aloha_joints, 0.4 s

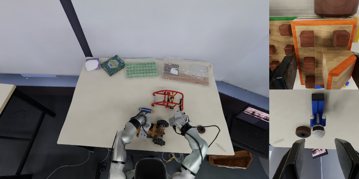R joints -108 -53 120 16 12 30 69, 339 -266 105, 8 -50 -86, 99 16 0, 42. L joints -103 15 -104 53 7 -64 -57, 302 2 54, 1 1 -100, 25 97 1, 63. Camera 71 60 1021, 48 2 -88, 4 -100 0
[-1.789, 0.259, -1.809, 0.934, 0.114, -1.108, -1.003, 0.78, -1.881, -0.923, 2.099, 0.276, 0.201, 0.529, 1.202, 0.52]

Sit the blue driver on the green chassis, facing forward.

[-1.787, 0.257, -1.818, 0.928, 0.100, -1.107, -0.992, 0.62, -1.881, -0.923, 2.099, 0.276, 0.201, 0.529, 1.202, 0.53]
